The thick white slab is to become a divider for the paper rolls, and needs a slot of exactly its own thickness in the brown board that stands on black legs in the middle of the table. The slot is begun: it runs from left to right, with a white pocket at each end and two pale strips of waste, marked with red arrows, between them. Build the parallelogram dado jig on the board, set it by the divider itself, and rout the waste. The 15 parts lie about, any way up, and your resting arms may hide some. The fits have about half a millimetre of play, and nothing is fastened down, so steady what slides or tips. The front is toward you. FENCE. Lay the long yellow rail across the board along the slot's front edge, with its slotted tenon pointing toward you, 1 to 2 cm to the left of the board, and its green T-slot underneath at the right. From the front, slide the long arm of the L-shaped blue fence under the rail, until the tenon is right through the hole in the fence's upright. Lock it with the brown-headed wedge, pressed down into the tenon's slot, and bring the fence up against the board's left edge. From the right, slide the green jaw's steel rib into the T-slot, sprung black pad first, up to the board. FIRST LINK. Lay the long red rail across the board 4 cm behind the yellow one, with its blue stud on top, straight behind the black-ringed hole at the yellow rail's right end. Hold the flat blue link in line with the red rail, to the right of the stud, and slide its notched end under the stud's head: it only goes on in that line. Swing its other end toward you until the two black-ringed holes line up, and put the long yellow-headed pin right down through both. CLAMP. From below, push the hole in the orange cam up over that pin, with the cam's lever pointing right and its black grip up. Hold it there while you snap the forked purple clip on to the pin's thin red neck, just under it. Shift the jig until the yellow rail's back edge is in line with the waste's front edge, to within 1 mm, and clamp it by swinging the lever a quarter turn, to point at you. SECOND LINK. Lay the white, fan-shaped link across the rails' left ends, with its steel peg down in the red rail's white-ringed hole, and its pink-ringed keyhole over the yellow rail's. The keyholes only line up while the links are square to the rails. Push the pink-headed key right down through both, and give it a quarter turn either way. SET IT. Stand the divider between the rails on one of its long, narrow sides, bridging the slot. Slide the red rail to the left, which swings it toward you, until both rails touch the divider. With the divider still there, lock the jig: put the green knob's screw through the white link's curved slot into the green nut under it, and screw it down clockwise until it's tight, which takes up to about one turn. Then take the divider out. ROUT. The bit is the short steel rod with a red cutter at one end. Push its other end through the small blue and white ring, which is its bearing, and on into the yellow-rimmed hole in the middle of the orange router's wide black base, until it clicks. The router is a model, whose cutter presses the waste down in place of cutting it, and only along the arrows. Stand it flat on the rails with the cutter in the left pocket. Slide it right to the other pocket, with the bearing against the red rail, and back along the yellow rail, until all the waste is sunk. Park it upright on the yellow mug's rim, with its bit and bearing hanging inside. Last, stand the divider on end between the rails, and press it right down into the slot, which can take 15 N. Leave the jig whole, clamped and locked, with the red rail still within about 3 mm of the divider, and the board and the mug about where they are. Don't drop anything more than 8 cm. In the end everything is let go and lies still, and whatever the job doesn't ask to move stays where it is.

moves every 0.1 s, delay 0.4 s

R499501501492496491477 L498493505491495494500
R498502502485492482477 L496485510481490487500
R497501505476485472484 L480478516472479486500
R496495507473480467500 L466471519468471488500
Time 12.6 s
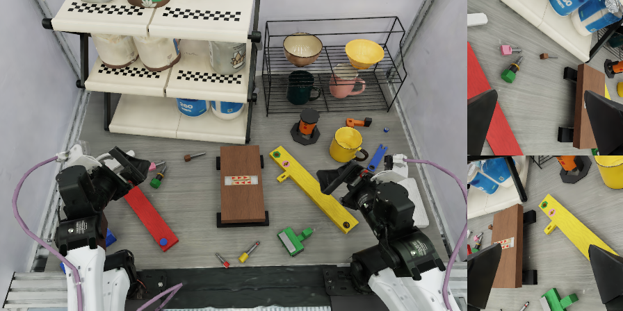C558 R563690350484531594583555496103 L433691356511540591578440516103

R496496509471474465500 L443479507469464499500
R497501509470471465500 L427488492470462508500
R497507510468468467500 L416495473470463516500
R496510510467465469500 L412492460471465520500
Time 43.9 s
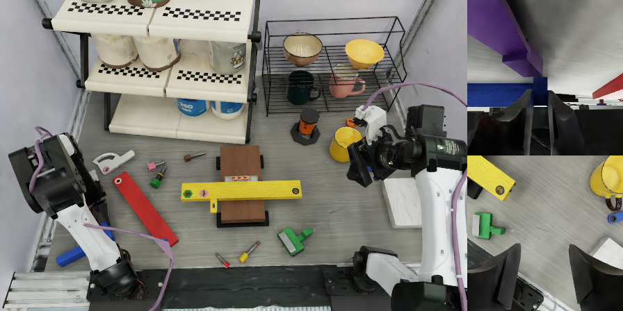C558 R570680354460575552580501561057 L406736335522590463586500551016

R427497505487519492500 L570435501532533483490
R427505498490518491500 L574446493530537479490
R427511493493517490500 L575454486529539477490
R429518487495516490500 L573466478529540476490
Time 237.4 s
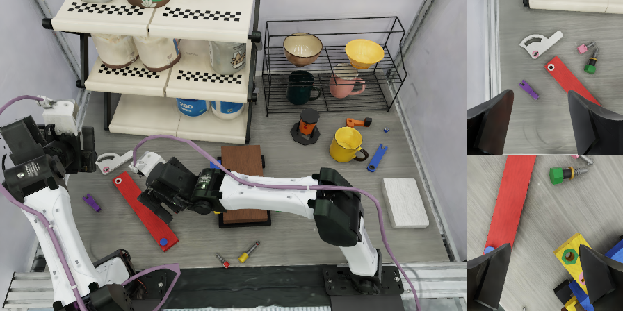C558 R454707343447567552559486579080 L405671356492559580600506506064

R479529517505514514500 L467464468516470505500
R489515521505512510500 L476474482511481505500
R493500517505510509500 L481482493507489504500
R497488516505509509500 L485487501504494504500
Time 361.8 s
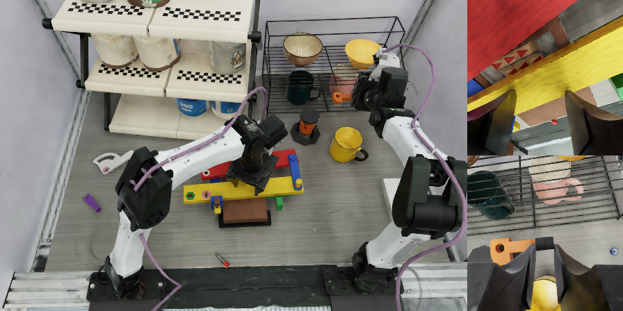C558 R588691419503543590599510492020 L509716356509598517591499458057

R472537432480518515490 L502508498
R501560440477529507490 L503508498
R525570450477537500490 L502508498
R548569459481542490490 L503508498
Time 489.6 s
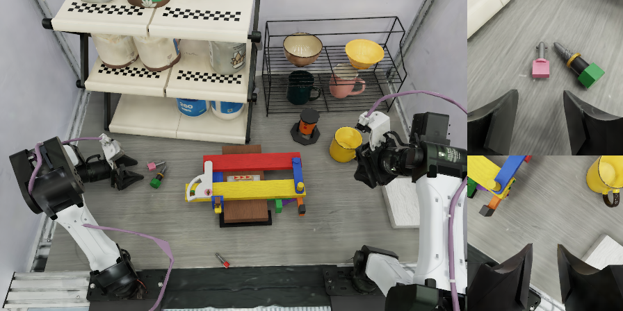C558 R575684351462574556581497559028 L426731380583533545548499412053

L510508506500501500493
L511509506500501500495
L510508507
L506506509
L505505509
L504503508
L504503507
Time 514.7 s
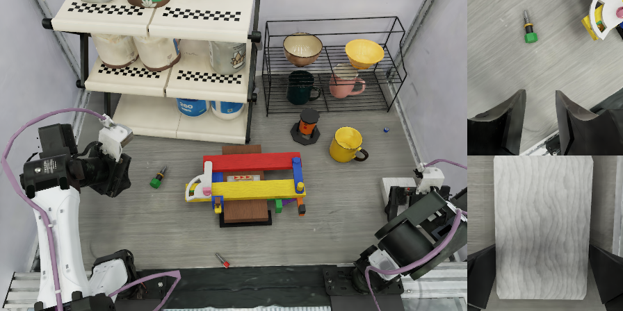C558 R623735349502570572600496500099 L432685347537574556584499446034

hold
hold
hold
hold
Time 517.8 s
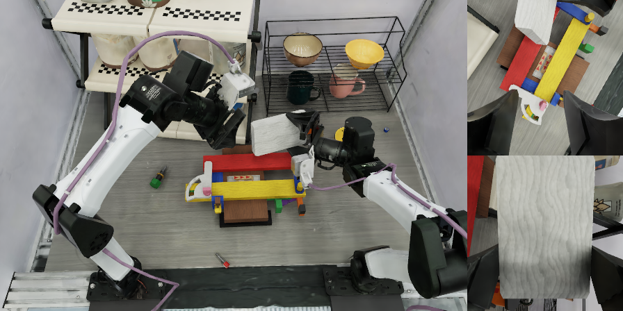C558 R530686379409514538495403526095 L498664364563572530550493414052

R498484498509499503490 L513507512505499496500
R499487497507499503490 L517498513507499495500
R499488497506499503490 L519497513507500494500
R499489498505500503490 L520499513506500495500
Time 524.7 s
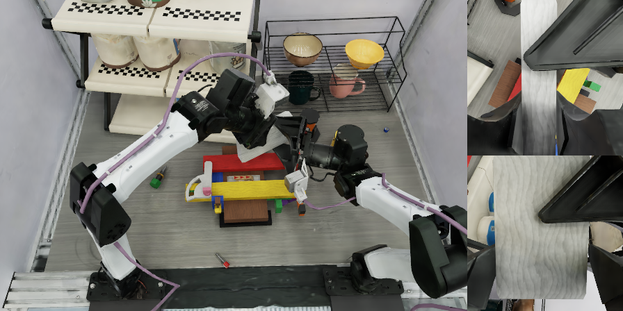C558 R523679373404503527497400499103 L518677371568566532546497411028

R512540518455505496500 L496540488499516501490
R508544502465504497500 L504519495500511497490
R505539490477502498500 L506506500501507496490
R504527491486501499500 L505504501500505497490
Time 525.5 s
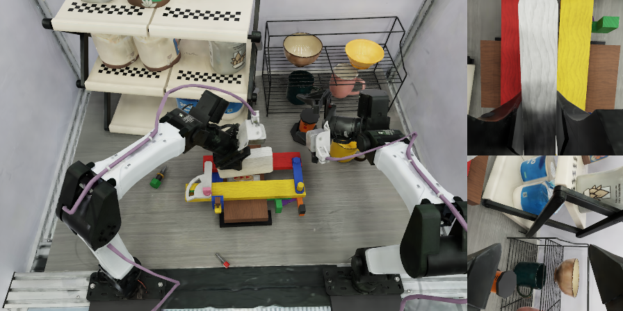C558 R539679387409523535494410543103 L505699366569571508510502400028

R500509498497500500500 L499506499
R500506498 L498503500
R500504499 L498501501
L498501501
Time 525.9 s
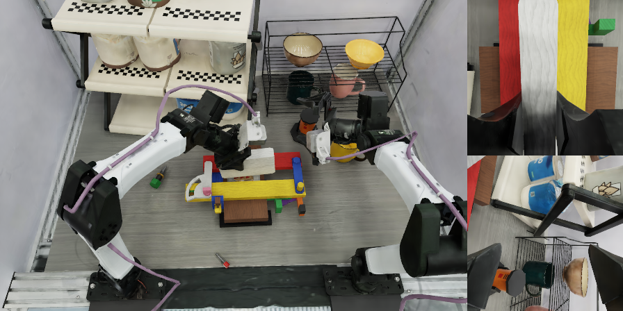C558 R540682386410526535493412547103 L506700365571570506506502400028

L499501501
hold
hold
R506510505485503498460
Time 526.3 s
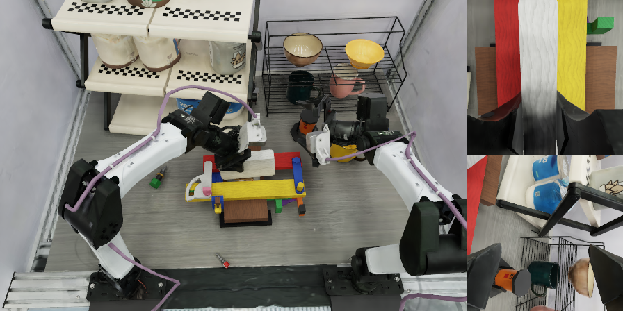C558 R540684385410526534493413549103 L506701365571570504505501400028

R512521510470506495460
R519533508457509492460
R524539502451511489460
R526548484446511488460
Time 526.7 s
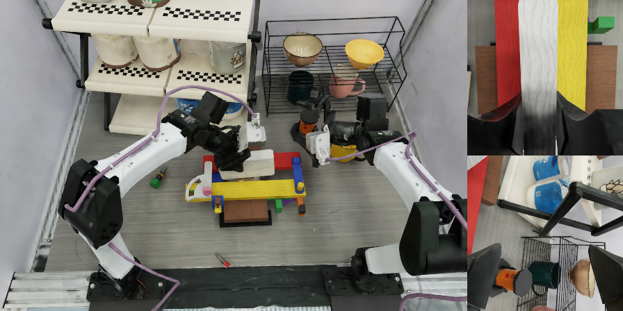C558 R540684385410527534493414550098 L506701365571570504505501400028

R527552472442510487463
R522553464445508488483
R517549461449506489491
R503541466465504492500
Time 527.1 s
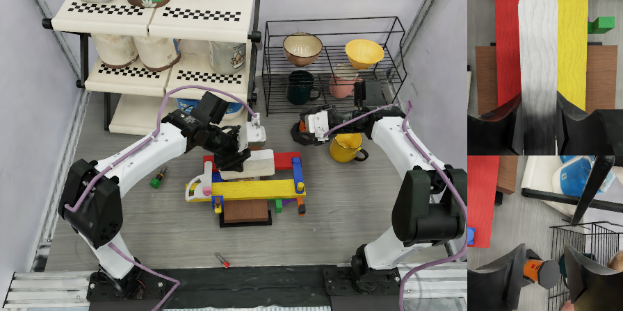C558 R545693391415544528493437578035 L506701365571570505505501400028

R493533477479503494500
R490516487490501496500
R491508492495500498500
R493501497
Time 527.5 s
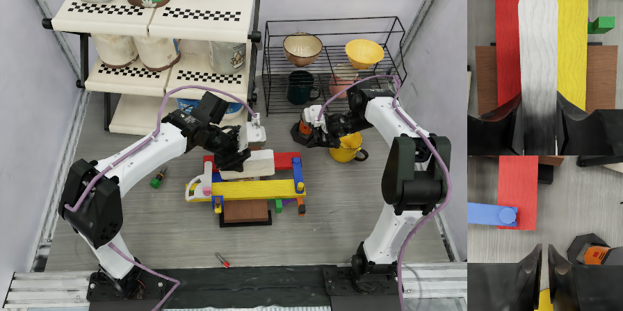C558 R551711385422562506495483598006 L506701365571570504505501400028

R496500498
R496500497
R496500497
R496500497
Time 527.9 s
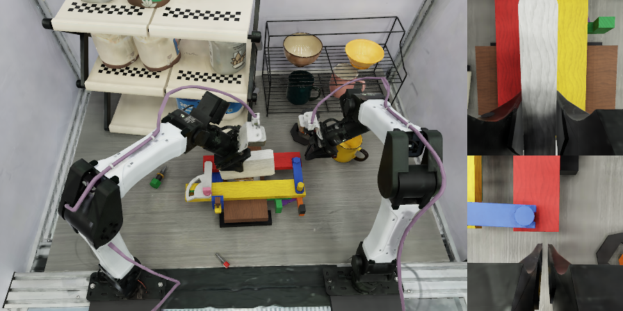C558 R550717381424565500497496600006 L506701365571570504505501400028

R497500497
R498499498
hold
hold
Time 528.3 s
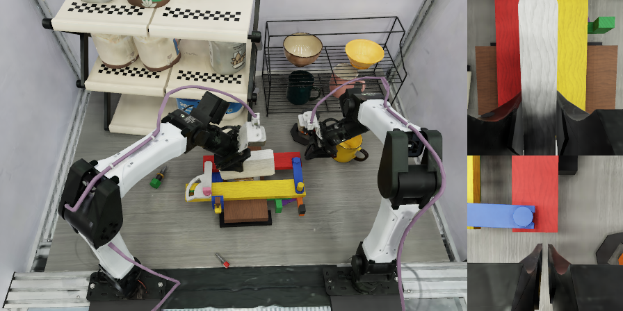C558 R550717381424566500497497600006 L506701365571570504505501400028

hold
L500504499498500507490
L500509499497500513490
L499508499497500513490
L499504497499500509490
L497500495500500504490
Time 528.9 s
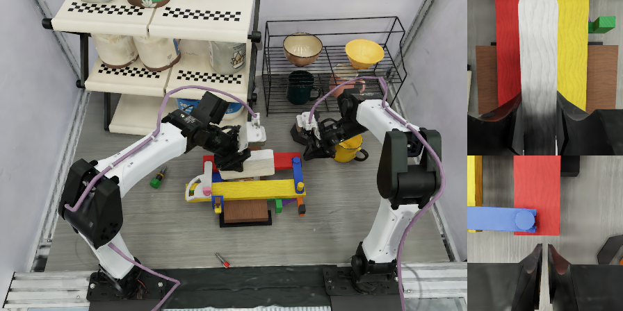C558 R549717381425566499496497600006 L506701365571571505506501400028

L497499496
L498501495
L498504494
L499504494
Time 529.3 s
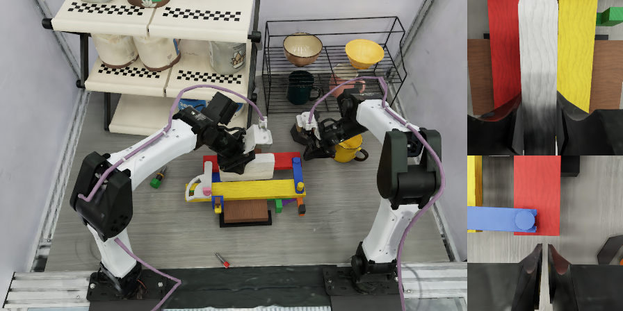C558 R549717381425566499496497600006 L506706366563577503507498400028

L500502495
L500502495
L500502495
L500502495
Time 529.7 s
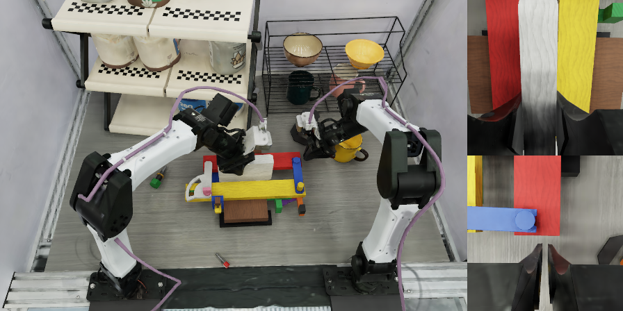C558 R549717381425566499496497600006 L506707366562578503507499400028

L500502495
L500502495
L500502495
L500502495
L500502496
L500502496
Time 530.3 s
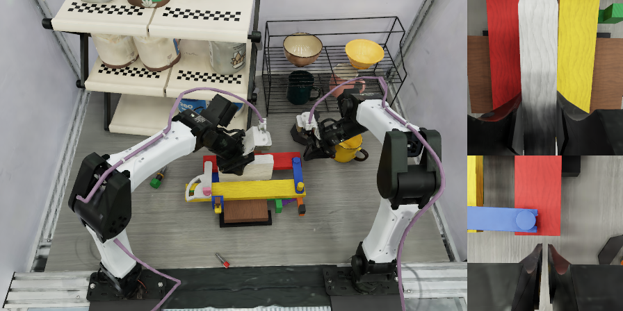C558 R549717380425566499496498600006 L506707366563578504507499400028

L499502496
L499502496
L499502496
L499502496
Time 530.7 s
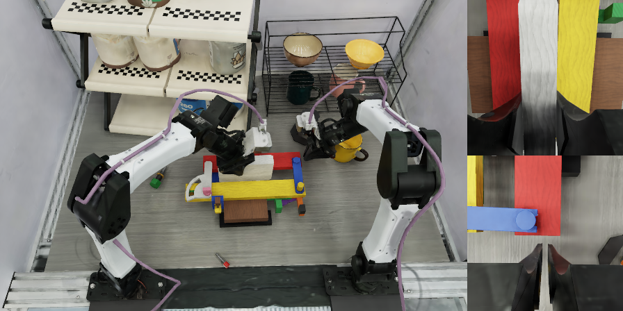C558 R549717380425566499496498600006 L506707365563578505507501400028

L499502496
L499502496
L499502496
L499502497
L499502497
L499501498499500501518
L499500499500500500518
L500501499500500500517
L500496504
L500492508
L500492509502498499500
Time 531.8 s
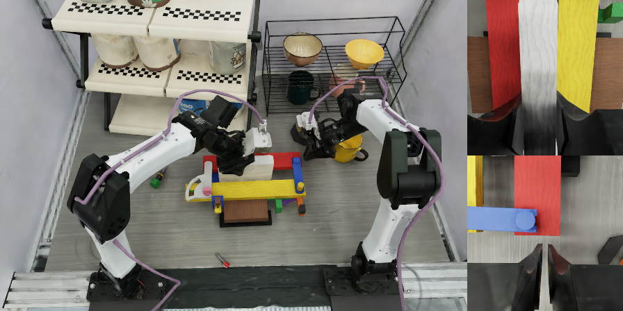C558 R549717381425566499496497600006 L506708365562578504507500400035

L500492509502498499500
L500492508502498499500
L500492508
L501492507
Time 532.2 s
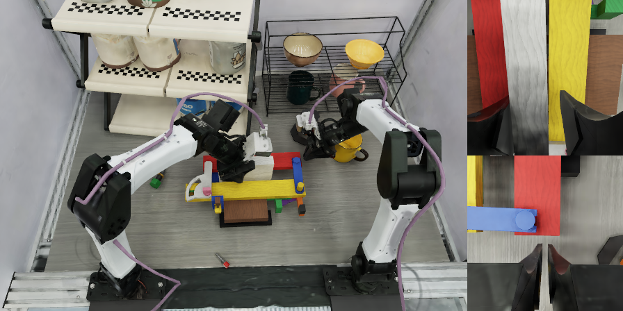C558 R549717381425566499496497600006 L506709363562579502505499400044

L502492507
L502494506
L500497504
L499501502
L499501502
L499501502
L499501502
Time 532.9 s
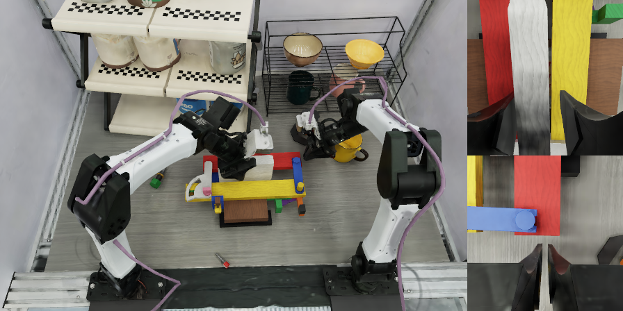C558 R549717381425566499496497600006 L506707364563578504506500400044

L499501502
L499501502
L499501502
L499501502
L499501501
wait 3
L489482500501500499519
L477463499502500499519
L471438500502498498513
L472416498504497496500
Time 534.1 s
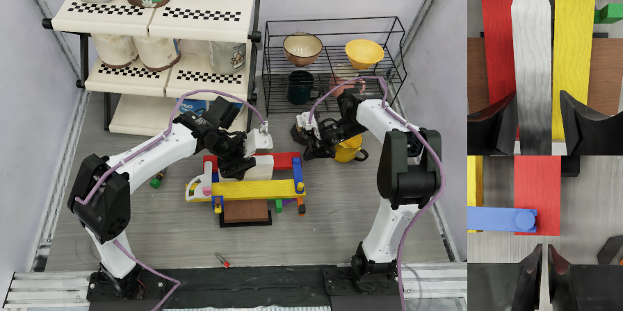C558 R549717381425566499496497600006 L506707364562578504507500400044

L454417494508487492500
L433432488510478489500
L417475486506469490500
L417508491502464491500
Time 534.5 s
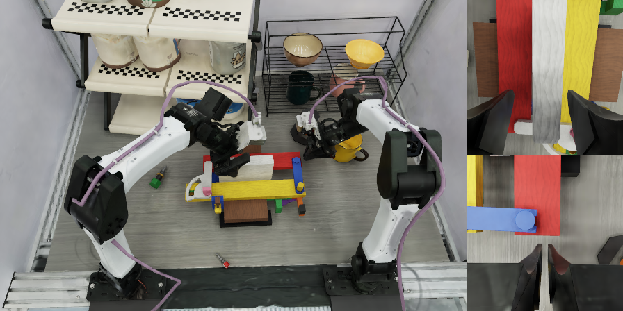C558 R549717381425566499496497600006 L501699367561579507511500401063

L428536497500463492500
L434549503499462492500
L438551501502462491500
L440547499507462490500
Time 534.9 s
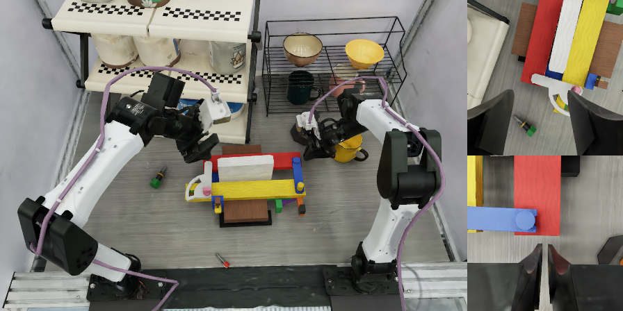C558 R549717381425566499496497600006 L480679366564570531535509407063

L444548495510462490500
L446550493511462490500
L456551500511467491500
L465550507512471492500
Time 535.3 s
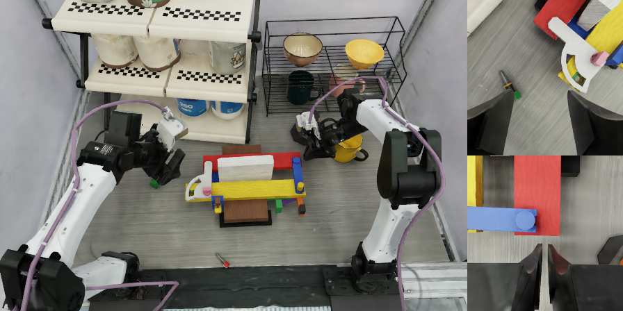C558 R549717381425566499496497600006 L457697361551570550569501428063

L483540519511482495500
L495531526511490497500
L500511527511496499500
L501499522511498499500
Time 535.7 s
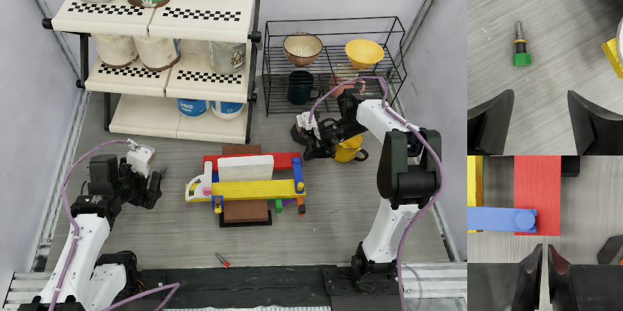C558 R549717381425566499496497600006 L440717355533565569591497459063

L502491515511499500500
L503489511510500500500
L503494505506501500500
L503498502504501500500
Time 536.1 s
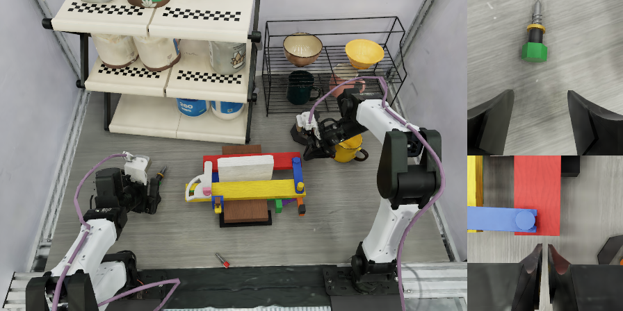C558 R549717381425566499496497600006 L436730358526564573596494471063

L503499501503501501500
L502500500
hold
hold
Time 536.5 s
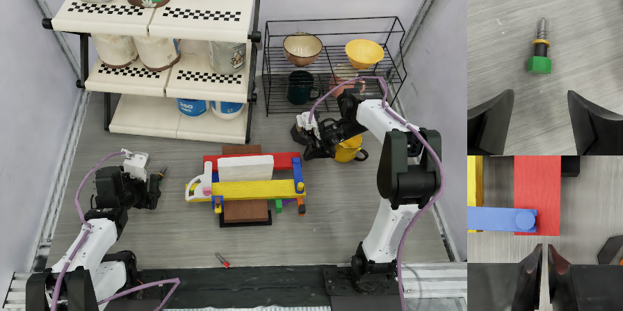C558 R549717381425566499496497600006 L436727361525559577596496472063

hold
hold
hold
L500509505499502500500
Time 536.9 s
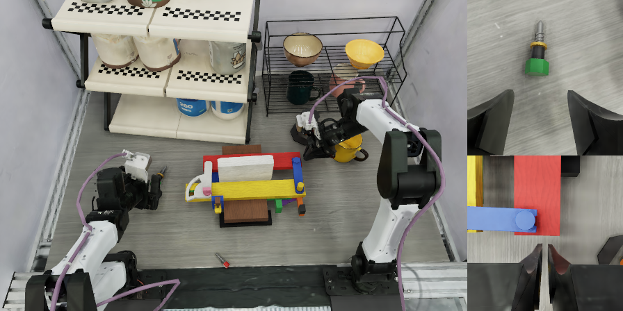C558 R549717381425566499496497600006 L437727361526557578595497470063

L500515510499504501500
L500516511499505501500
L503515512500505500500
L504507513503504500500
L505501517505504500500
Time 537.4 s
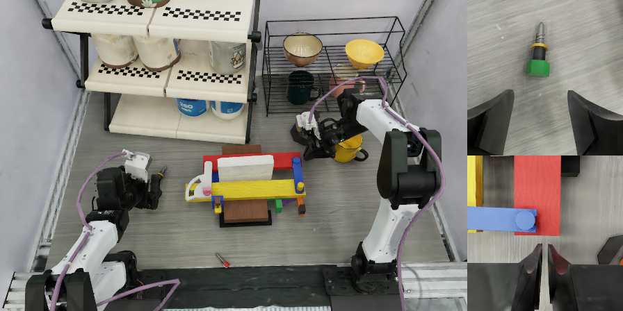C558 R549717381425566499496497600006 L437727362526557578596498471063

L505502514504504500500
L504500510503503500500
L505498510503503500500
L506498510503503500500
